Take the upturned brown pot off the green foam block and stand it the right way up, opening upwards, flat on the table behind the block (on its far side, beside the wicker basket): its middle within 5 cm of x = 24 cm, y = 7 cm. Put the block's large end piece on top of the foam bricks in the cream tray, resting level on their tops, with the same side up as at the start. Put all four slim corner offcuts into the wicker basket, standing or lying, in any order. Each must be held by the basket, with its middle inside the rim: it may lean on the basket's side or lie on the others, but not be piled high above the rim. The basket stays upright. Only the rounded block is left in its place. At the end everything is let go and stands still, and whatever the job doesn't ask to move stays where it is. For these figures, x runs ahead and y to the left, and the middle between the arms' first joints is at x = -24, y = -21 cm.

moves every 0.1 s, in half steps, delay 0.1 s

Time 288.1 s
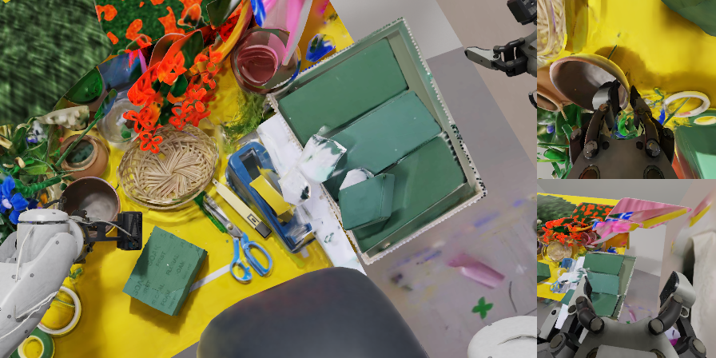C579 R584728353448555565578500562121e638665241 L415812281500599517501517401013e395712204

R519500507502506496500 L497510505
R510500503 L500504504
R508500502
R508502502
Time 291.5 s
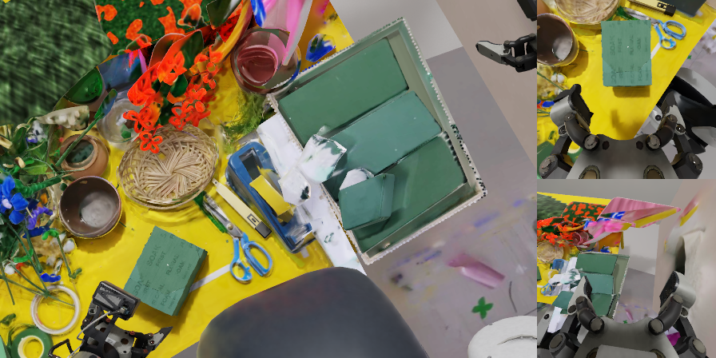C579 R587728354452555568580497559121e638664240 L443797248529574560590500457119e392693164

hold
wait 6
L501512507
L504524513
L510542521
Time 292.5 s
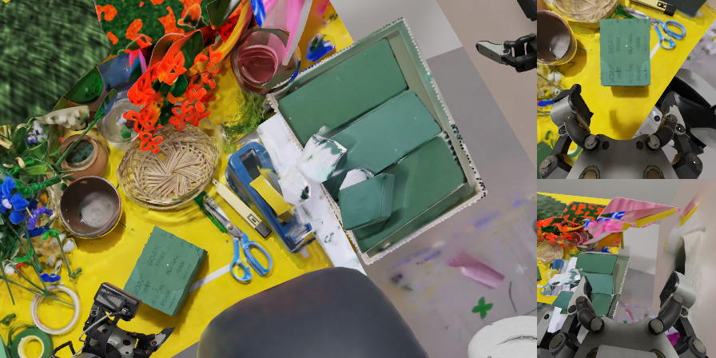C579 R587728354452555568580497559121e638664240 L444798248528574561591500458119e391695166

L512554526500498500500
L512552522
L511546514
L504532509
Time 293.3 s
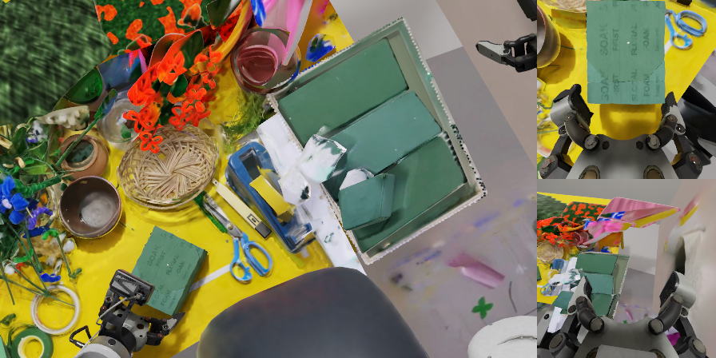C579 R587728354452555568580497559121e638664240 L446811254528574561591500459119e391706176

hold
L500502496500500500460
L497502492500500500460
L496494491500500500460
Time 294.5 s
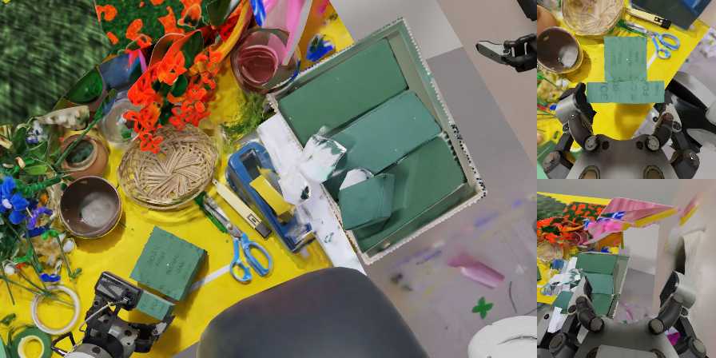C579 R587728354452555568580497559121e638664240 L445790252528574561591500458109e392692164

L499490502
hold
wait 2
L511488514
L522478527
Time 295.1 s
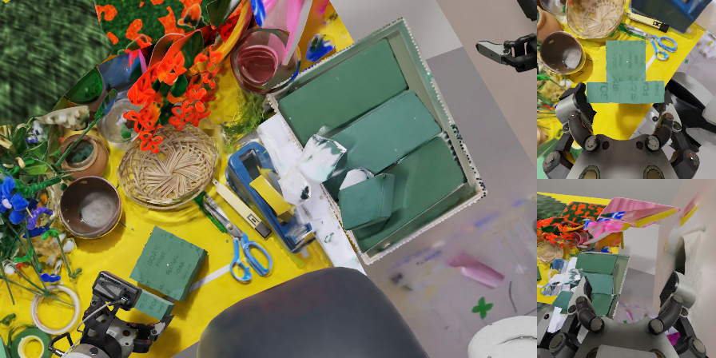C579 R587728354452555568580497559121e638664240 L445787252528575561591500459109e392692164

L551452555501506498490
L568436574500508500490
L580428594504510500490
L589432599505510498490
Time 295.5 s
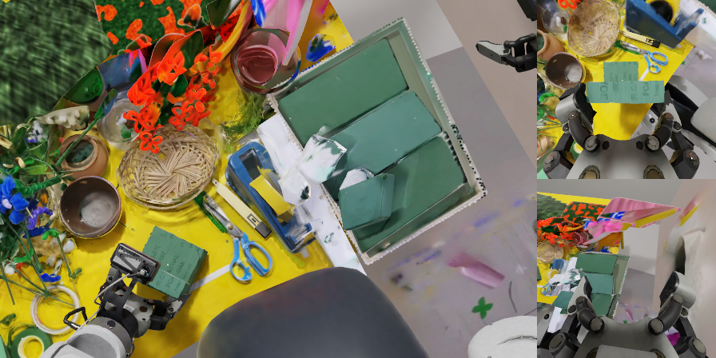C579 R587728354452555568580497559121e638664240 L455779263529575559590499456109e390696173

L594446603504510500490
L596458607503512499490
L601470611503512499490e542568640
L601480616503508499490e559568635
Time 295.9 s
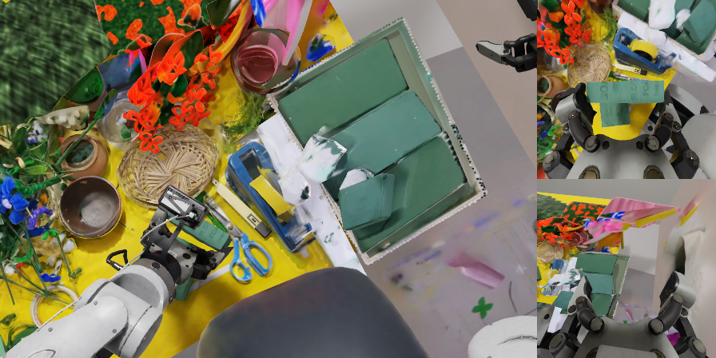C579 R587728354452555568580497559121e638664240 L476768287534575557586501449109e394708202

L605488611501508498490
L603492610501508498490
L602490614501508498490
L600492613500510500490
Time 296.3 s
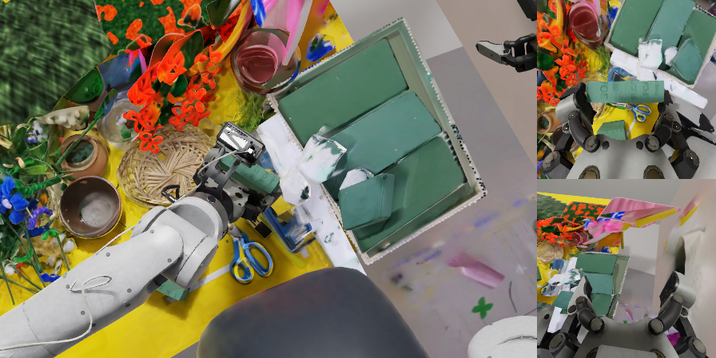C579 R587728354452555568580497559121e638664240 L494767306537574555583500444109e407716224

L600490613500508500490e612520593
L600492613500508500490e621516579
L599502606501506498490
L590508601500506500490
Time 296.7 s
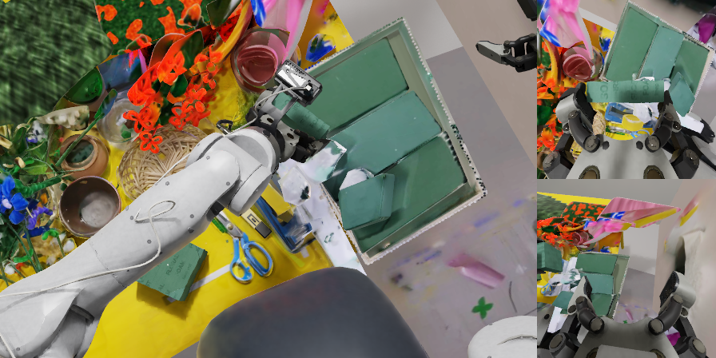C579 R587728354452555568580497559121e638664240 L515766329541574553579499439109e429718242

L565536575
L544562551
L522582527
L514582512
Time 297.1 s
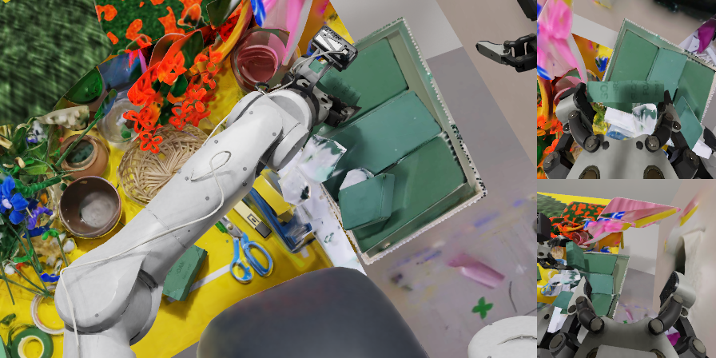C579 R587728354452555568580497559121e638664240 L527774343543574552577500437108e449718250

L504564504
L503548499
L502528501e517516493
L503520499
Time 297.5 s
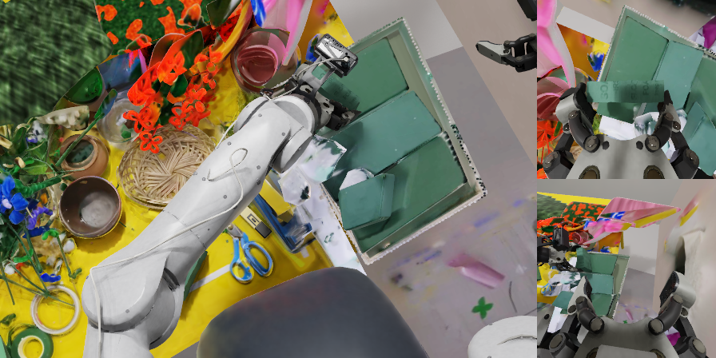C579 R587728354452555568580497559121e638664240 L528785344542574552578500437108e455721249

L504510497
L503504499
hold
hold
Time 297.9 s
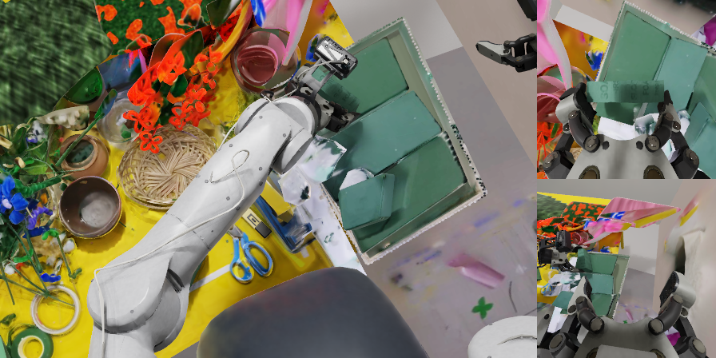C579 R587728354452555568580497559121e638664240 L528787344542575551578500437108e457722249

L503504499500502500514
L503508499500502500513
L500508500500500500510
L501506498
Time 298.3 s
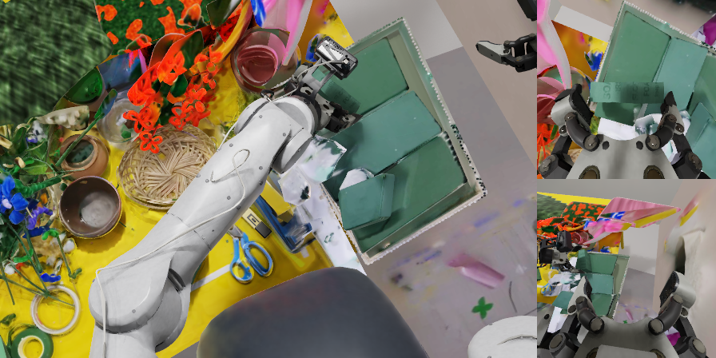C579 R587728354452555568580497559121e638664240 L528787344543574551577499436118e457722249

L496492491
L491478487
L481456479
L476436472
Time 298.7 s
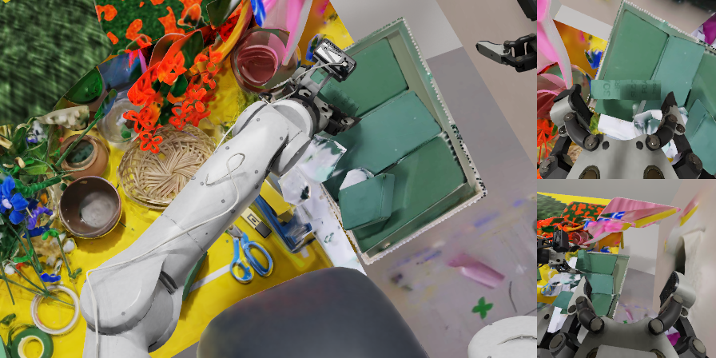C579 R587728354452555568580497559121e638664240 L527785342542575551577499437119e452722248

L458428459499504502500
L441430448496506504500
L413444438490510511500
L396458425486516515500
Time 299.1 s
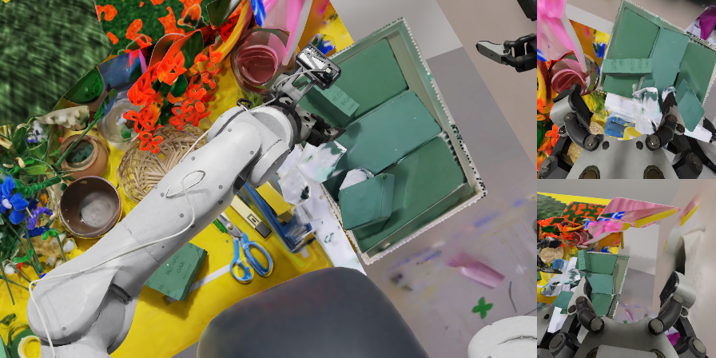C579 R587728354452555568580497559121e638664240 L517772332542578547575499434119e436720245

L384478419484518519500e412492453
L382492414486518520500e418500445
L385506408487516518500
L383512403486516520500
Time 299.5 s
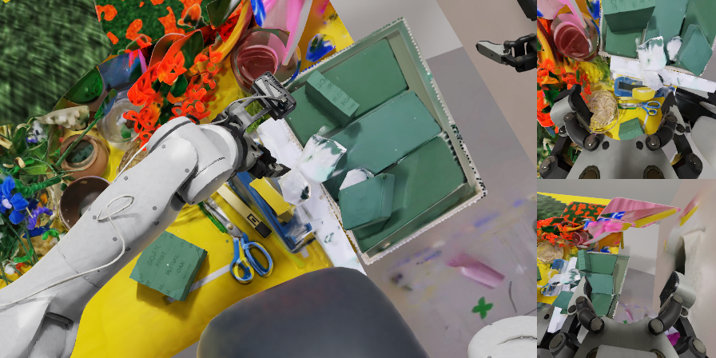C579 R587728354452555568580497559121e638664240 L494768315536588532565501424119e419717236

L387520405484516519500
L389524408486516520500
L394532413487516521500
L399540416486516520500
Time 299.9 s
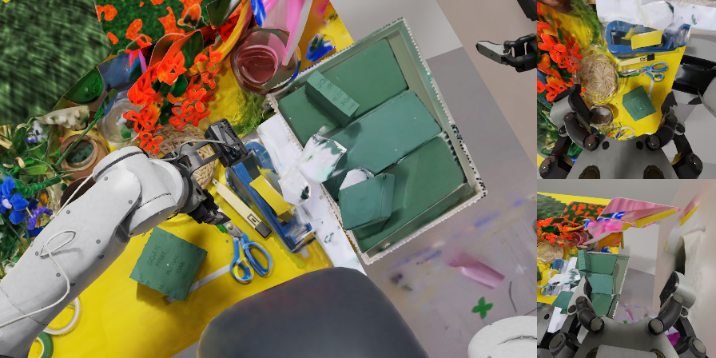C579 R587728354452555568580497559121e638664240 L471772296526595519555501416119e405713223

L406552419486516520500
L412558426488514519500
L419566430490514520500
L424568433491512518500e480488461
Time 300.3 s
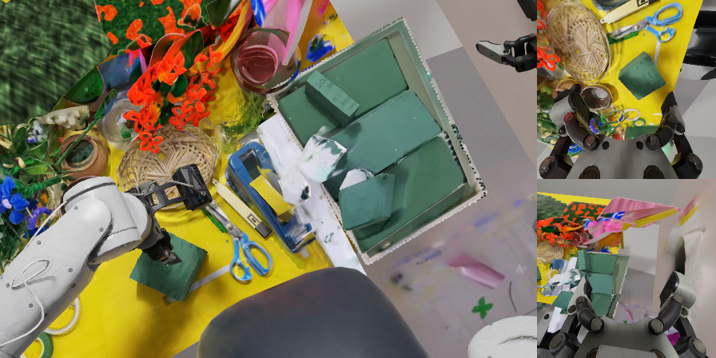C579 R587728354452555568580497559121e638664240 L452782281514599508544502410119e397711212

L432568434489512517500e484488465
L429564437489512517500
L451548455492510512500
L467534468494504508500
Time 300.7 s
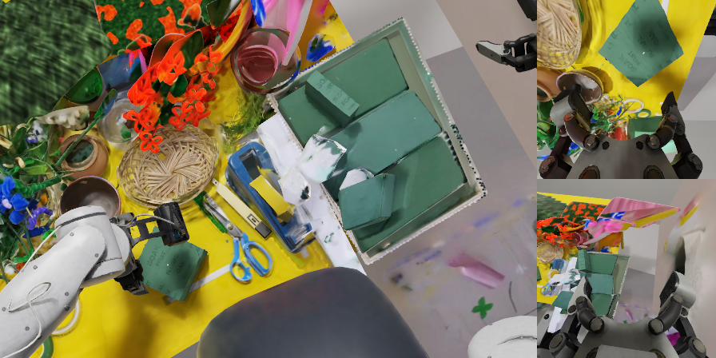C579 R587728354452555568580497559121e638664240 L438795269502600502536501407119e394710205

L485516486
L495508493
hold
hold
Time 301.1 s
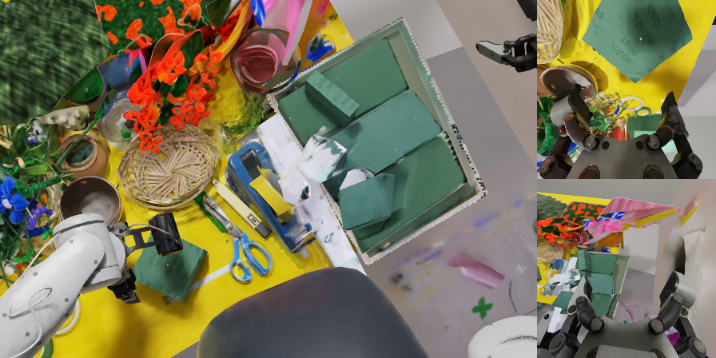C579 R587728354452555568580497559121e638664240 L435798266500600500535500406119e394710204

L499510497500500500460
L499520497500500500460
L499532497500500500472
L499542497500500500491
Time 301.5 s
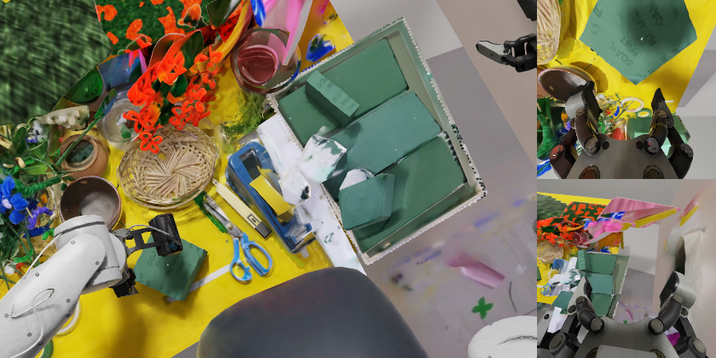C579 R587728354452555568580497559121e638664240 L435801266500600501534501406081e395711204

L500544496
L502544496
L501534498
L502524496
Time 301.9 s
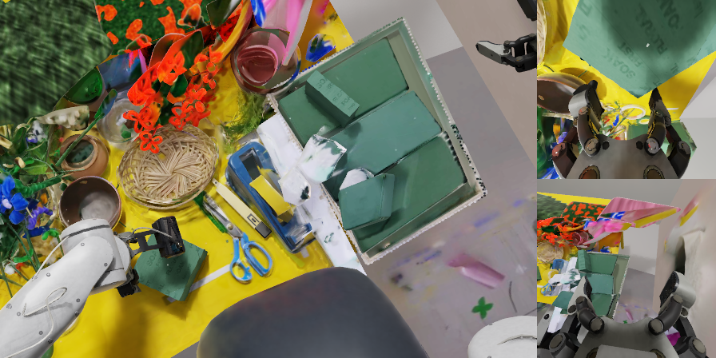C579 R587728354452555568580497559121e638664240 L435809266500600501534501406080e396714205

L501512498
L501504498
hold
hold
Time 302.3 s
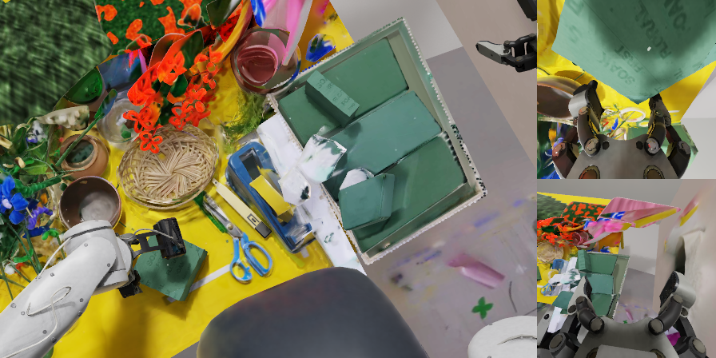C579 R587728354452555568580497559121e638664240 L435811266500600500534500406080e396715205

L499502506500498500460
L499502511500498500460
L500500509500500500460
L500498504500500500460
